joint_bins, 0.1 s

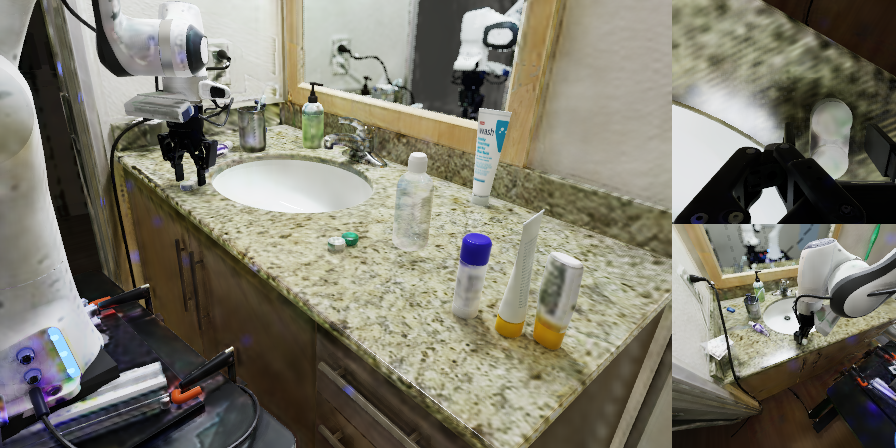R joints -7 20 41 -132 -20 142 29, 408 296 19, -4 0 -100, -34 94 1, 55. Camera -92 -580 377, 67 60 -43, 67 -74 2

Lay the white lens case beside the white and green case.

128 128 128 128 128 128 128 161
